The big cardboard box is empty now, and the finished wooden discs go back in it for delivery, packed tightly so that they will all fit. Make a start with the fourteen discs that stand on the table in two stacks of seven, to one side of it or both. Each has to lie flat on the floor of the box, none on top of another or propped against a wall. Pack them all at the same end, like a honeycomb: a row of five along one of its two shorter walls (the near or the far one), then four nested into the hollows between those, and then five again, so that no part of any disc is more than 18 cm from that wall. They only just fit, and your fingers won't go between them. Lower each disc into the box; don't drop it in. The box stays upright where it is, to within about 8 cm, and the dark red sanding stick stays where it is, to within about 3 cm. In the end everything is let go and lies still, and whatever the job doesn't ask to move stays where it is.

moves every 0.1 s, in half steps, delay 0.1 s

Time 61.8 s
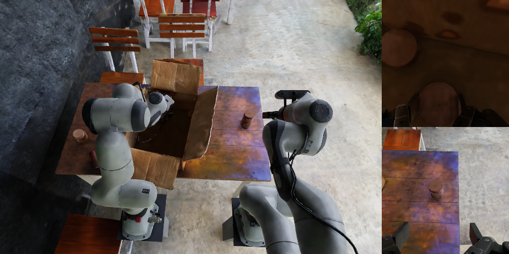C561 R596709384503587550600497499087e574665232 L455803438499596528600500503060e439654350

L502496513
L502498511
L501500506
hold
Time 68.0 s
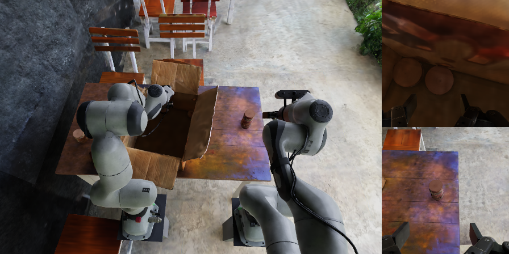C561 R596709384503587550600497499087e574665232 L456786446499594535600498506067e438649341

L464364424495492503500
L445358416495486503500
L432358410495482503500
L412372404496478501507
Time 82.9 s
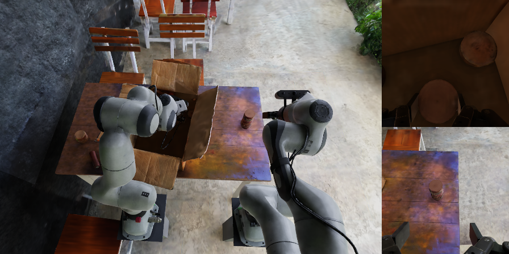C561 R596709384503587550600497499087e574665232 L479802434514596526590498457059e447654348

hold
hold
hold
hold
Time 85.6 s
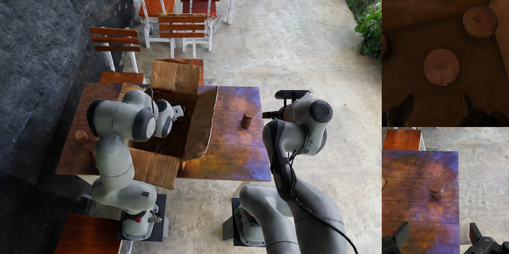C561 R596709384503587550600497499087e574665232 L473800423512596524591500458074e445649342

L510518510502504500460
L506516509502502500460
L503510507502502500460
L500504502502502500474
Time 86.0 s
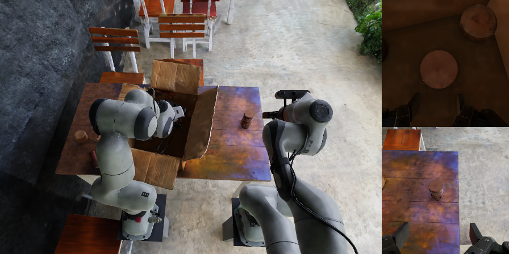C561 R596709384503587550600497499087e574665232 L474803424512596525591500458050e446650344

L500500502500502500489
hold
hold
hold
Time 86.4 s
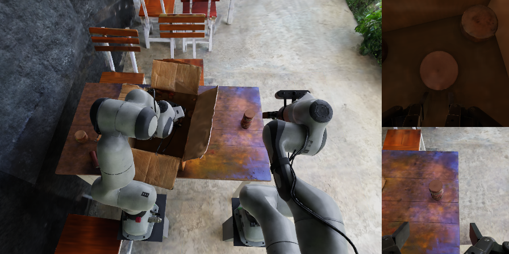C561 R596709384503587550600497499087e574665232 L475803424512596525591500458032e446651344

hold
hold
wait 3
L507500516502500498500
L516502534
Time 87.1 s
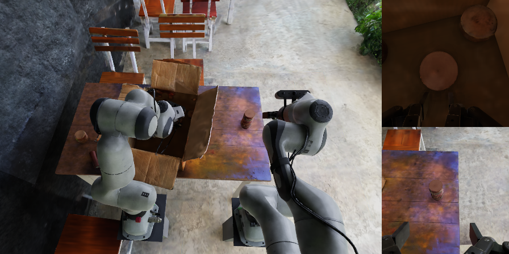C561 R596709384503587550600497499087e574665232 L475803424512596526590500457032e446651345

L525504550507500497500
L532508559507500497500
L535512562507500495500
L539514562507500495500
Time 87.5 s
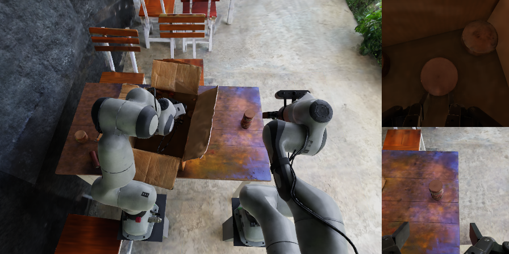C561 R596709384503587550600497499087e574665232 L477802432513595528590500457032e447653347

L537514554507500497500
L534512547507500497500
L528508536507500497500
L521506528
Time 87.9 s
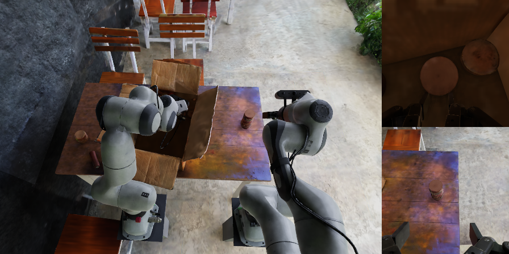C561 R596709384503587550600497499087e574665232 L481803438515594530590500456032e448656351

L513504519
L510502512
L502490490502498500535
L493480470500498502536
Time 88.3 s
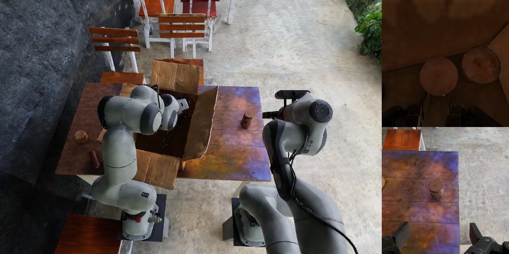C561 R596709384503587550600497499087e574665232 L482803440515594531590500456032e448657352

L480434466498498502535
L468390463500498502523
L445354459498488502510
L428336452498480500500
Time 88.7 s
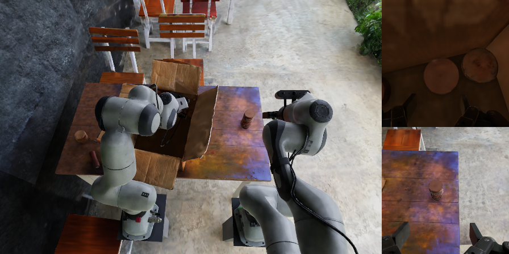C561 R596709384503587550600497499087e574665232 L480797440515594531590500457068e447654347

L440376450498482500500
L434390443498474498500
L426398441498466498500
L407398442496458497505
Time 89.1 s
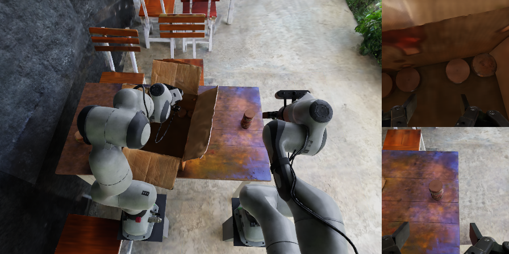C561 R596709384503587550600497499087e574665232 L470778438511594532593501464067e442643331

L391390443498456498505
L377390442498454500508
L371396441500454500500
L383416443500458500506
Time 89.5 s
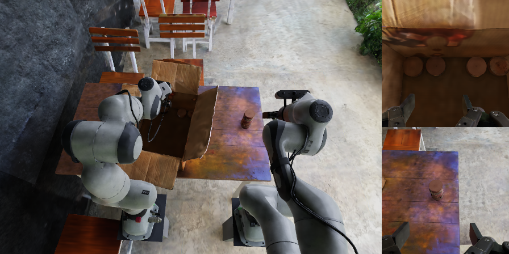C561 R596709384503587550600497499087e574665232 L452762433504595532599500486075e438638314

L398434446500462500500
L410448450500466498500
L438466460500474498500
L438470462500474498500
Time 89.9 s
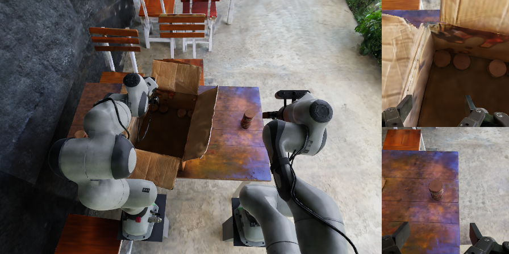C561 R596709384503587550600497499087e574665232 L438753430500595532600500500079e436637304

L432472463500472500500
L420468460500470500500
L437472466500476500500
L433472465500476498505
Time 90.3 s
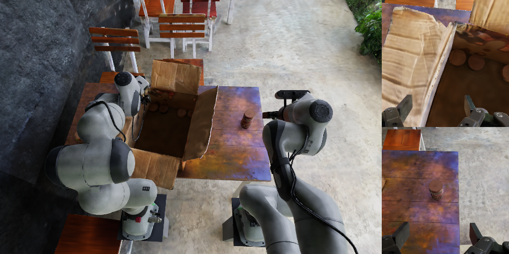C561 R596709384503587550600497499087e574665232 L425750427496595532599501512079e435637300

L431474465500472498505
L420474462500470498500
L437478468502474500500
L435478467502474500500
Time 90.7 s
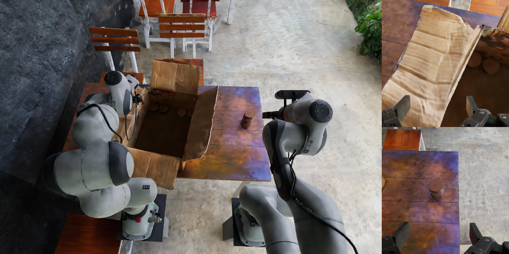C561 R596709384503587550600497499087e574665232 L414747424492595531597500523084e435637297

L431482467500472500500
L421482465500470498500
L436484472500476498500
L434486473500474498500
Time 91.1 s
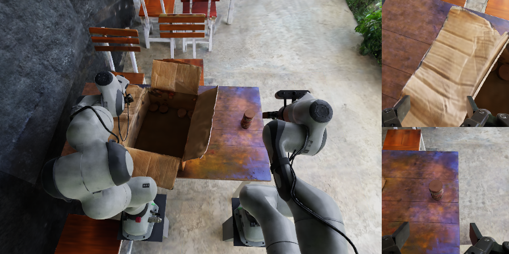C561 R596709384503587550600497499087e574665232 L404746421489595529595500533084e435637296

L430488474500472500500
L419488475500470500500
L437490480500476500500
L434496481500474498500
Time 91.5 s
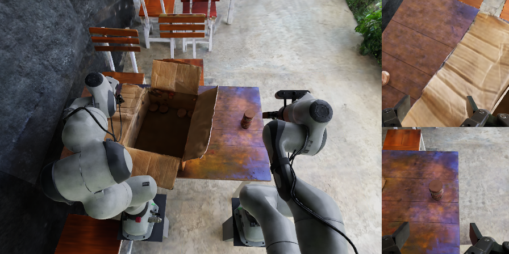C561 R596709384503587550600497499087e574665232 L392746418486595528590500543084e434637295

L430504483500472498500
L418510480500470500500
L433512487498476500500
L432520493498474500500
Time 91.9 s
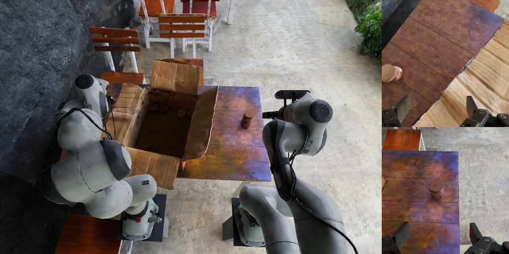C561 R596709384503587550600497499087e574665232 L380746413483595526584500554084e434637296

L428526494500474498500
L418534495500470500500
L433528500500476500500
L433534500502476500500
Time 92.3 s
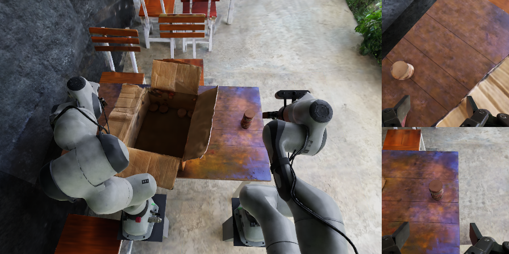C561 R596709384503587550600497499087e574665232 L371749411481595523579500562084e432637299

L431540499502474500500
L422548495502472500500
L437540498502476500500
L437546500502476500500
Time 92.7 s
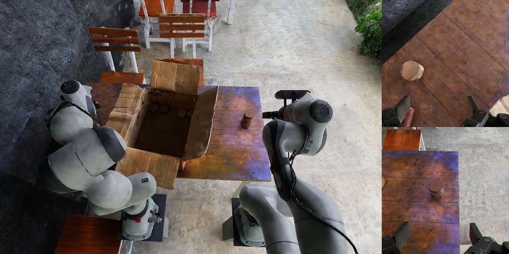C561 R596709384503587550600497499087e574665232 L361755408480596521572500570084e429637305

L437552500502476500500
L431560497502474502500
L443548499502478502500
L445554500502478502500
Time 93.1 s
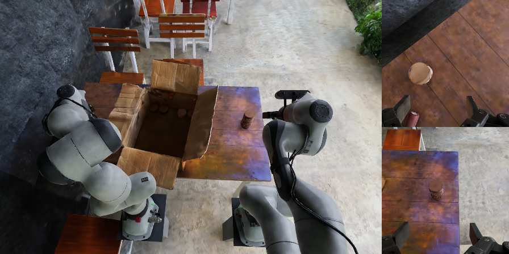C561 R596709384503587550600497499087e574665232 L351764405478596518564500577084e424639313

L445560500502478500500
L440568497502478500500
L449556501502480500500
L451564501504482501500
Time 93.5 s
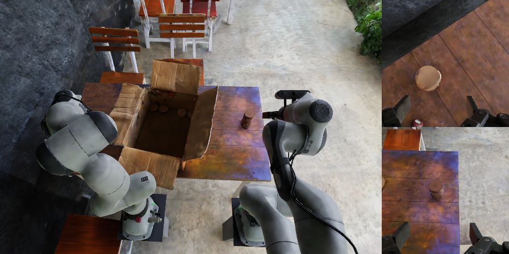C561 R596709384503587550600497499087e574665232 L345771403477596516558501581084e420641319

L455568504504484501500
L455574502504484501500
L463564503504484499500
L468560506504488499500
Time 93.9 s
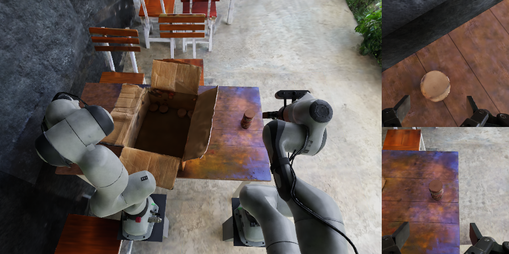C561 R596709384503587550600497499087e574665232 L338782401475596514554502584084e415644327

L476552510504490501500
L482546511506494501500
L486540512506494501500
L488534510506494499500
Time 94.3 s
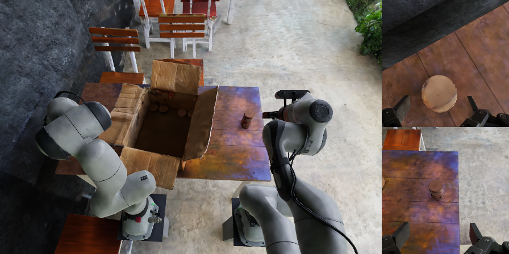C561 R596709384503587550600497499087e574665232 L335789401475596513552502586084e411648333

L490528510504496499500
L492524511
L491520513
L491520513
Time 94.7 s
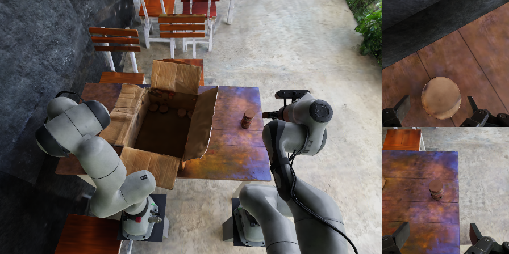C561 R596709384503587550600497499087e574665232 L334793400475596513551502586084e409650336

L494520511
L494516511
L496512511
L497506514
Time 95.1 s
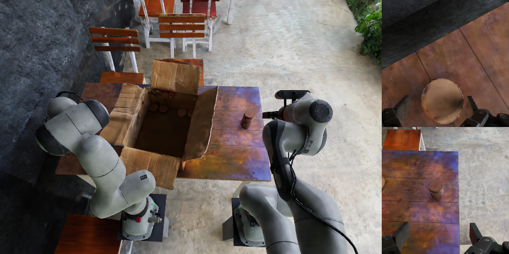C561 R596709384503587550600497499087e574665232 L333795400475596513551502586084e408651337

L499504514
L500502512
L500502512
L498502510
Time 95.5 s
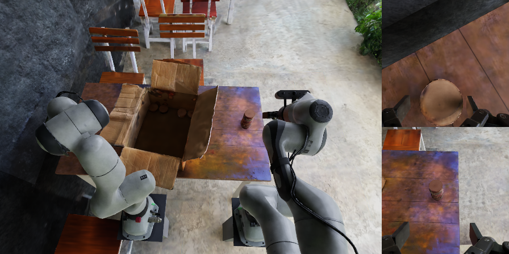C561 R596709384503587550600497499087e574665232 L333795401475596514551501586084e408652337

L499502506
hold
hold
hold
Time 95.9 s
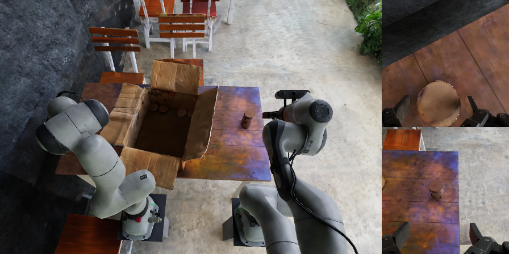C561 R596709384503587550600497499087e574665232 L333796402475596515550500587084e407652338

hold
hold
L500500500500500500460
L500500500500500500460
L500500500500500500460
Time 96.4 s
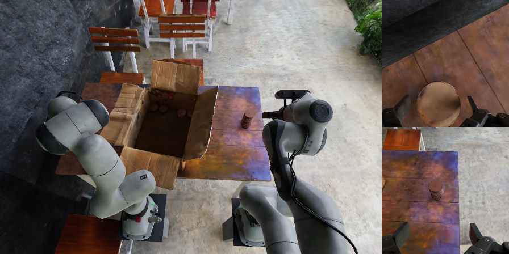C561 R596709384503587550600497499087e574665232 L333796402475596515550500587075e407652338

L500500500500500500473
L500500498500500500477
L500500498500500500477
L500500498500500500477
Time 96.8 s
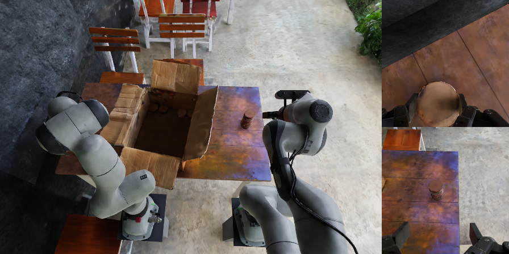C561 R596709384503587550600497499087e574665232 L333796402475596515550500587062e409651336

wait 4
L513452505
L522406510
L545364519500508500490
L567336521498514500490
L560368507498514500490
L575376500496518499490
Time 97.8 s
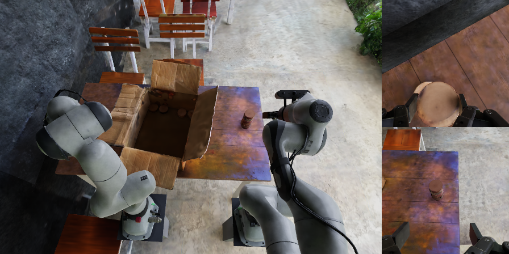C561 R596709384503587550600497499087e574665232 L338778409476595518554498584062e414646329

L587388494494522499490
L608388498494530499490
L625384505496534499490
L626398501496532501490
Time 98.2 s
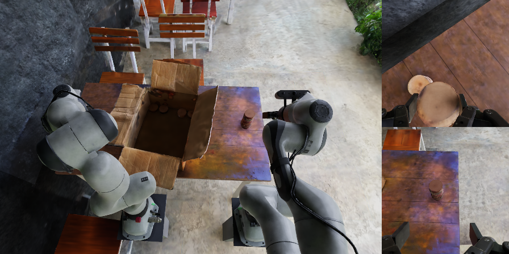C561 R596709384503587550600497499087e574665232 L347764412478596520563498578062e421641319

L617418496496528501490
L606434490496524501490
L578456484496518501490
L578464484496518501490
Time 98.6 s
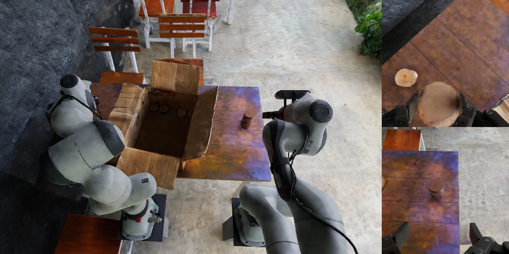C561 R596709384503587550600497499087e574665232 L363752416482596523573498568062e428638309

L584466487496520501490
L596464490496522501490
L584468487496518501490
L586470488496518501490
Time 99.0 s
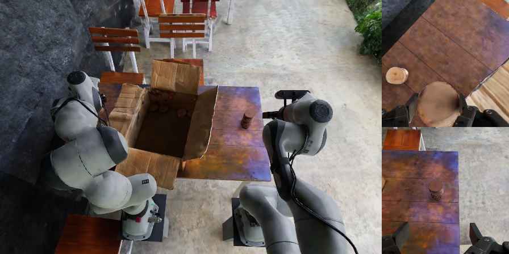C561 R596709384503587550600497499087e574665232 L374748418484596524580499560062e431637305

L588474486496520501490
L598476488498522502490
L584480485498516500490
L587484484498516500490
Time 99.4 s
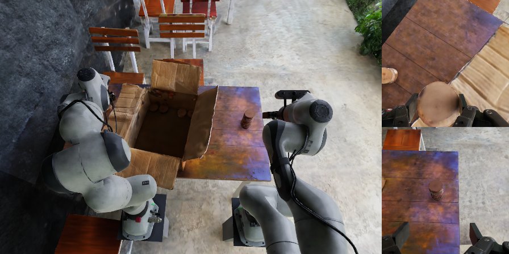C561 R596709384503587550600497499087e574665232 L386746421486596525586500552062e433637301

L590486485498518500490
L600488488498520500490
L586490486498516498490
L586494486498516498490
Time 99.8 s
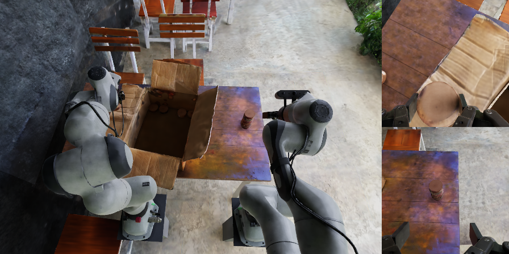C561 R596709384503587550600497499087e574665232 L400745423488596526591500542062e434637299

L588496486498518500490
L596500488498520500490
L582498487498516500490
L584502487498516498490
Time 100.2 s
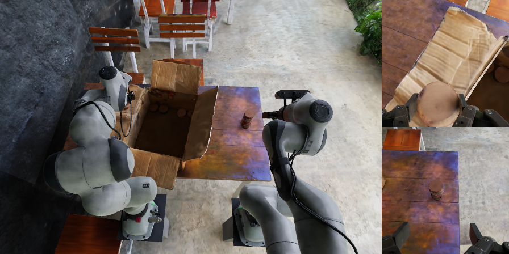C561 R596709384503587550600497499087e574665232 L413746425490596526594500533062e435637299

L583506489500518498490
L591512493500520498490
L576510494500516500490
L578518498500516500490
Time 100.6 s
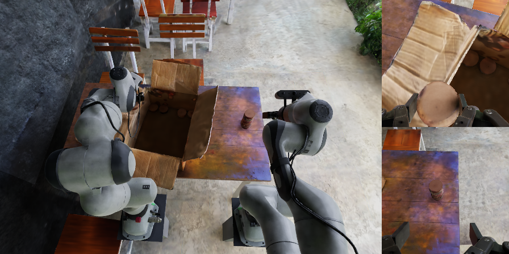C561 R596709384503587550600497499087e574665232 L423747425493596527597500525062e436637299

L578526505500518500490
L586536508500520498490
L572534508500516498490
L570542509500516498490
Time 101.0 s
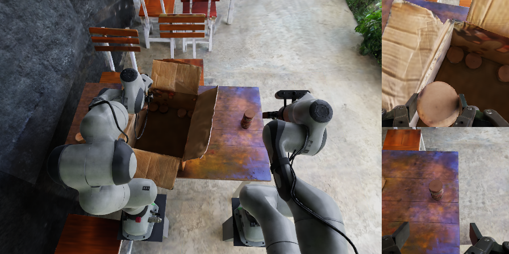C561 R596709384503587550600497499087e574665232 L436751427496596528599500515062e437637302

L569548511500518500490
L577554515500520500490
L565548510500518500490
L563554512500518500490
